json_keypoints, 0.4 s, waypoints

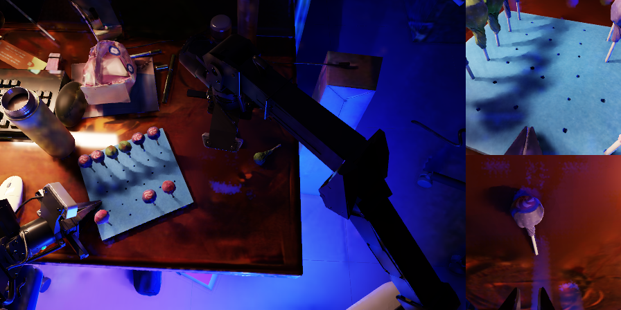R 518 -214 76, 20 -17 -97, 67 74 1, 14. L 498 122 17, 17 -91 -38, -98 -19 0, 0. Camera 158 -3 766, 36 -21 -91, -51 -86 0
{"right": {"points": [494.0, -193.6, 192.0, 506.4, -226.6, 76.0, 529.5, -201.2, 76.3]}, "left": {"points": [476.8, 231.6, 61.9, 487.9, 120.5, 16.8, 507.5, 124.2, 16.8]}}

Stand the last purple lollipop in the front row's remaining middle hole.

{"right": {"points": [494.4, -193.1, 150.6, 506.5, -228.2, 35.1, 527.4, -199.8, 34.1]}, "left": {"points": [474.5, 231.7, 58.8, 485.0, 121.1, 12.2, 504.6, 125.0, 11.7]}}
